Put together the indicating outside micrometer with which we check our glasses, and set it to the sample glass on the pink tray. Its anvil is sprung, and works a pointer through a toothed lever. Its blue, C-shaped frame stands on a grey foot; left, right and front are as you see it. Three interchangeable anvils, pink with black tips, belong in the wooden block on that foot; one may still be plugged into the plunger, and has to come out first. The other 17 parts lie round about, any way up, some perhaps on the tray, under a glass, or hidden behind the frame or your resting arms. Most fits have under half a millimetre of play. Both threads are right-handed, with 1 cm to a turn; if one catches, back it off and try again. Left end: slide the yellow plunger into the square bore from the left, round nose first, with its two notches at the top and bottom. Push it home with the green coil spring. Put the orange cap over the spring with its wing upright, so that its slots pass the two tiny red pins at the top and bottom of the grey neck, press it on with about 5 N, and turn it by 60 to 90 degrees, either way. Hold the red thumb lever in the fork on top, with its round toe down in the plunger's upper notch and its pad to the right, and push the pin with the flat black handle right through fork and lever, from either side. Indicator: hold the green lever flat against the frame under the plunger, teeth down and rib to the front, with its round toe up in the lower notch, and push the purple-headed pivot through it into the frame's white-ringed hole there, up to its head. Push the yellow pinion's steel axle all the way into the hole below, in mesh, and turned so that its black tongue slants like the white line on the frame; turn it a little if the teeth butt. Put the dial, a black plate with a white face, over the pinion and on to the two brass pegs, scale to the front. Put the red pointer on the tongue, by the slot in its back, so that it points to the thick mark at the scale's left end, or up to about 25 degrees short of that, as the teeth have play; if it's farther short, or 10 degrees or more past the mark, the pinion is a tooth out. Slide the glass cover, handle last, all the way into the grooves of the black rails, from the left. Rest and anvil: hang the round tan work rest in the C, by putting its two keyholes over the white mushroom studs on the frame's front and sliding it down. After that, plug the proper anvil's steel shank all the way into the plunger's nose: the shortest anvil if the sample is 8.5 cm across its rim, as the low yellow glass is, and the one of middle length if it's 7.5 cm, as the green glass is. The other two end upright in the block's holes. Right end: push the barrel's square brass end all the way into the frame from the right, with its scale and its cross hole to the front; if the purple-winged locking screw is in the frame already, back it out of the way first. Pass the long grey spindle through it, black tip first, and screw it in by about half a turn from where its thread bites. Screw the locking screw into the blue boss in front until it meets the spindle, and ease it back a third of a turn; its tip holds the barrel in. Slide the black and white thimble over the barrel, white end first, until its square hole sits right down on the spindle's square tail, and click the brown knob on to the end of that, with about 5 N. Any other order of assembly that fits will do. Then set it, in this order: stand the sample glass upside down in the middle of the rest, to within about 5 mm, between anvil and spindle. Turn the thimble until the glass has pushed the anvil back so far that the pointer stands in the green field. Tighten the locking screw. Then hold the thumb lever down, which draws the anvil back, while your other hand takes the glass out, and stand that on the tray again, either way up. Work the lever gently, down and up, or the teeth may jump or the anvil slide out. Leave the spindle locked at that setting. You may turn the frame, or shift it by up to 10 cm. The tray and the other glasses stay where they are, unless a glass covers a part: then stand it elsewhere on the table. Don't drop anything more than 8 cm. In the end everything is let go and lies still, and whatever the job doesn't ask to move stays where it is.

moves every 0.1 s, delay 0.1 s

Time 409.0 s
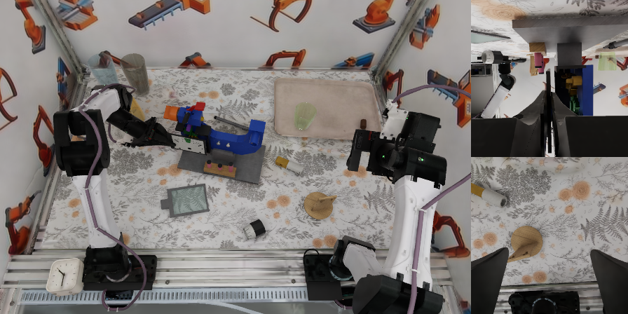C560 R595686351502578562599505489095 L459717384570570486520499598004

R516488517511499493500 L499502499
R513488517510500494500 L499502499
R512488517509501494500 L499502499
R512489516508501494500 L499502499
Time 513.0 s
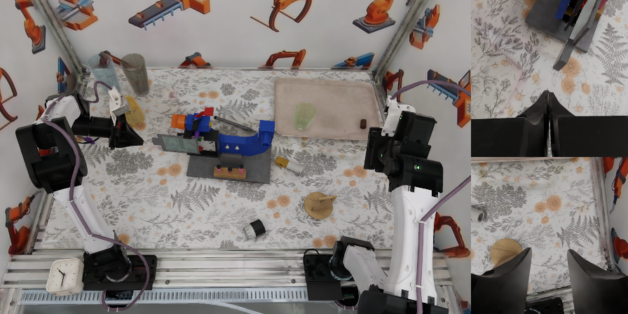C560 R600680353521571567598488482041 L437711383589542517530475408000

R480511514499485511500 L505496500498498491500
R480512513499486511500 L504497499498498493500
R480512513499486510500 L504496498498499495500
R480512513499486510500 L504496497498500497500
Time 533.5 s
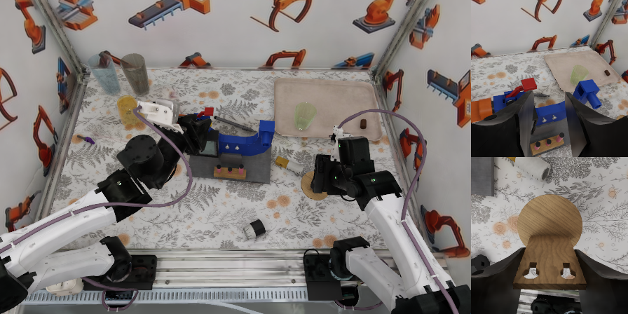C560 R569706347488583554599514500054 L487654365543495590587477457035

R477462515503509514490
R476462513503509515490
R476465511502508515490
R476465510501508516490
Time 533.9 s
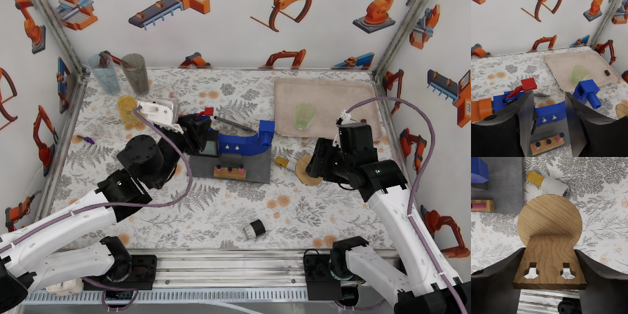C560 R562693353483577562595529491054 L487654365543495590587477457035

R475464510501508517490
R474464510501507517490
R473463512502507518490
R471463513502507519490
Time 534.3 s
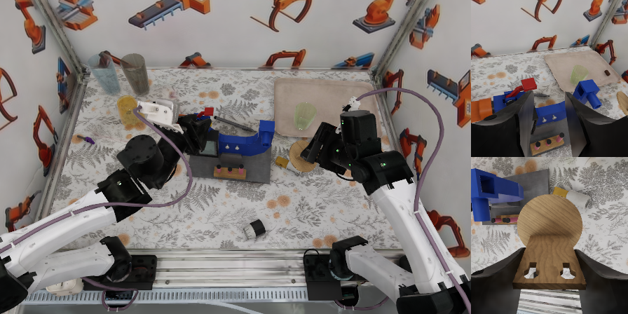C560 R557683356479572566590541484054 L487654365543495590587477457035

R472465514502506518490
R469465516503506519490
R467464518504506520490
R468465519505506520490
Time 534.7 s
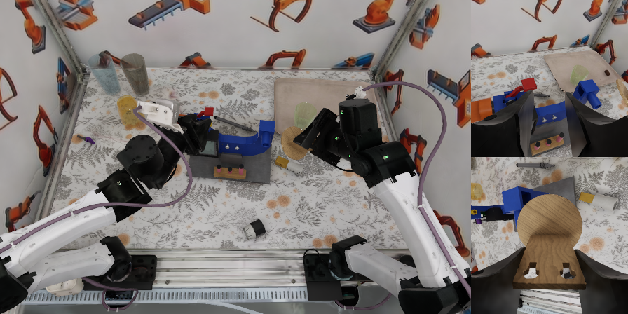C560 R550673360473567569581555478054 L487654365543495590587477457035

R466462523507506521490
R464460526507507522490
R466462525508506520490
R465463528508506521490
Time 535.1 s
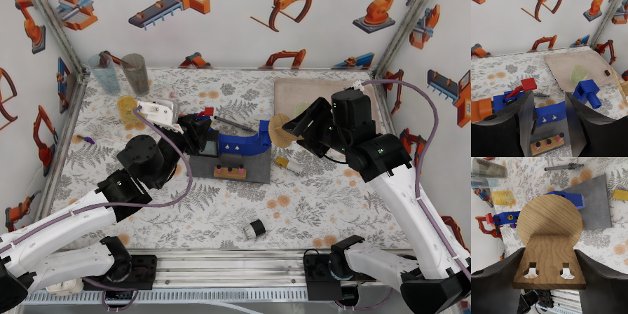C560 R541666364466561571568569474054 L487654365543495590587477457035

R464463529508507522490
R465465528508507521490
R461465527508506523490
R458465526507506524490
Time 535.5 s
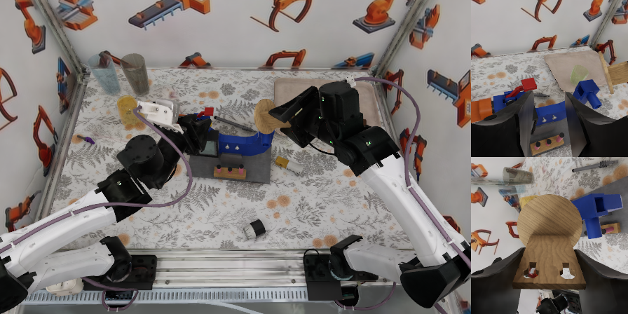C560 R532660369460553575554579472054 L487654365543495590587477457035

R463468524507505522490
R461468522505504523490
R462467520505504524490
R464469517505503522490
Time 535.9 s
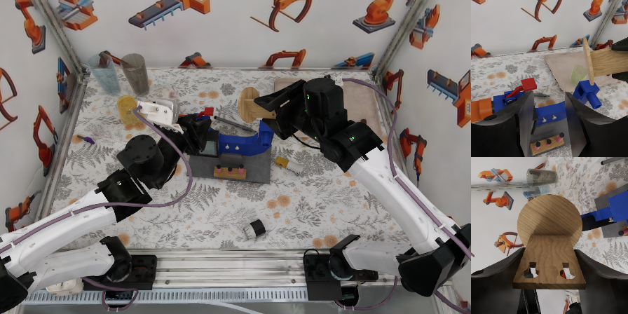C560 R521656375454545577535588469054 L487654365543495590587477457035

R465473513505502519490 L502499505500500500526
R470477510504502516490 L504499509500500500526
R472480508504501514490 L507499512500501500516
R475483507504500512490 L507496513
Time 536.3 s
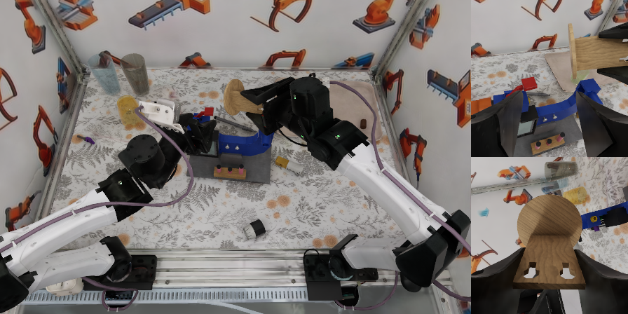C560 R513654376450540577524592468054 L487656366543497590588477458061

R478484507504500510490 L508489510502502498500
R481486506503500509490 L508483508503502496500
R482487506503500508490 L508479507504502495500
R482488506503500507490 L508479508504502495500
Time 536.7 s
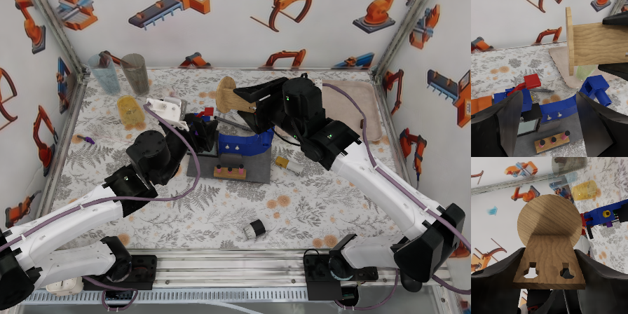C560 R509653376447537576518593467054 L488659368542501591589479459061

R481487505504500507490 L508479508504502495500
R483487505504499507490 L508478508504503495500
R486486505505500506490 L507477506505503494500
R489486505505500505490 L506477504505503494500
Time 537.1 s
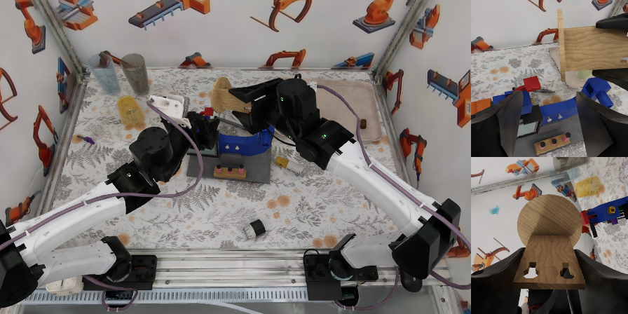C560 R506653377446537576515593466054 L489659370542501591589479459061

R490487504504500504490 L506478502505502494500
R490489504504499504490 L506479502504502495500
R490489504504499503490 L505479503504502495500
R492489503504499503490 L505481502504502495500
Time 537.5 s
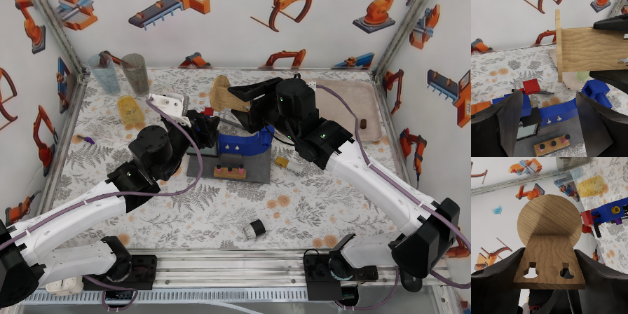C560 R505653377446535576513593467054 L490657371543499590588479458061

R495489502503500503490 L503488501503501496500
R498491501503500502490 L502495500
R500495501 L501499500
hold
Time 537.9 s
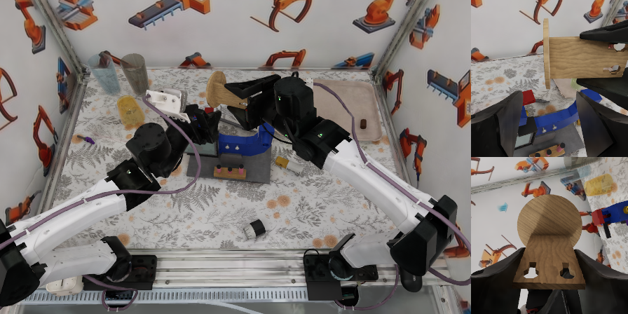C560 R503650378445531577511595469054 L490654371543495590587477457061

hold
hold
hold
hold
R501502500
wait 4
L502500504499502500460
L505498507499503499460
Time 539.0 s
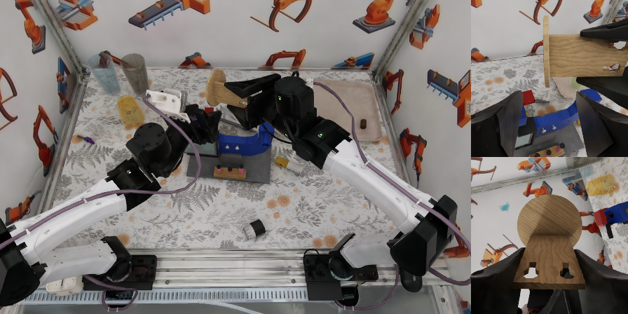C560 R503650378445531577511595470054 L490654371544495590587477456046

L505498509500502500476
L503498509
L502499508
L502496508500500500500
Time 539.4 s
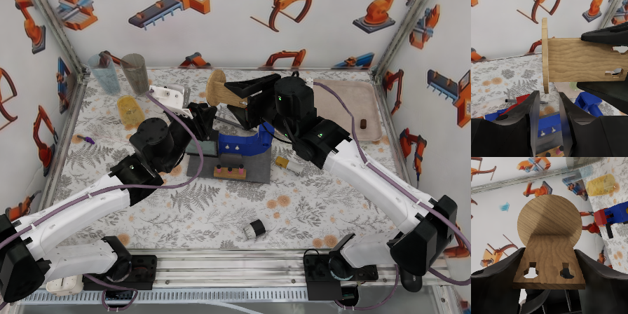C560 R503650378445531577511595470054 L492654374545497589587477456022

L503495508
L503495509
L502498508500499500500
L501499506
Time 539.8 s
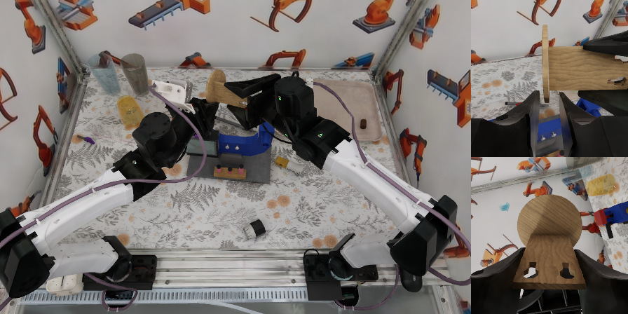C560 R503650378445531577511595470054 L493653376544497589587477456022

L500498503
L499497501
L499497501
L499497501
L499497501
L499497501
L499498501
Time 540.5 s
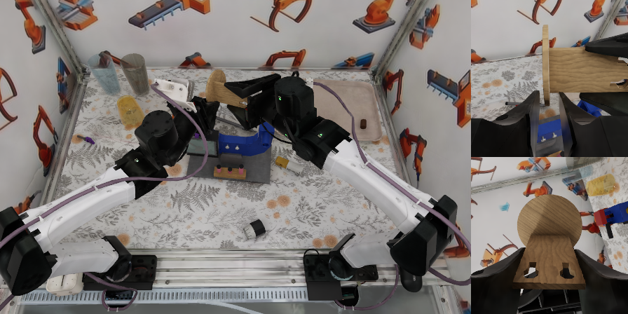C560 R503650378445531577511595470054 L493654377544497590587477456022

L499498501
hold
hold
hold
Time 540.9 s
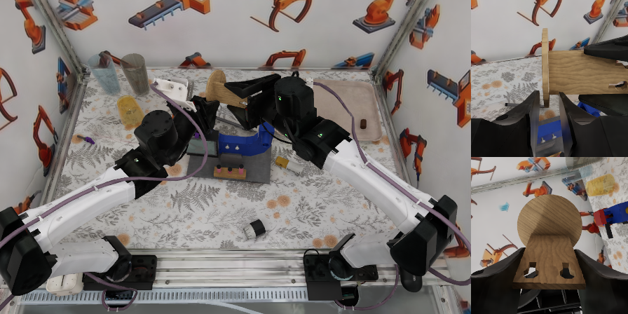C560 R503650378445531577511595470054 L493653377544496590587477456022

hold
L499501501500500501478
L499501500500500501478
L500500500500500501490
hold
